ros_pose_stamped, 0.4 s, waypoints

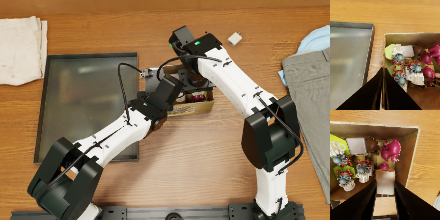R 376 -73 105, 8 -10 -99, 10 -99 11, 34. L 370 60 90, 65 5 -76, 6 -100 -1, 5. Camera 17 29 898, 34 0 -94, -2 -100 -1
right_pose: {position: {x: 0.3756, y: -0.0726, z: 0.1053}, orientation: {x: 0.997, y: 0.051, z: 0.040, w: 0.051}}
right_gripper: {position: 0.0337}
left_pose: {position: {x: 0.3696, y: 0.0603, z: 0.0902}, orientation: {x: -0.937, y: -0.027, z: -0.348, w: 0.016}}
left_gripper: {position: 0.0048}

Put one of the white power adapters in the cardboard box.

right_pose: {position: {x: 0.3745, y: -0.0845, z: 0.0724}, orientation: {x: 0.996, y: 0.037, z: 0.048, w: 0.073}}
right_gripper: {position: 0.0000}
left_pose: {position: {x: 0.3693, y: 0.0601, z: 0.0900}, orientation: {x: -0.937, y: -0.028, z: -0.348, w: 0.015}}
left_gripper: {position: 0.0000}
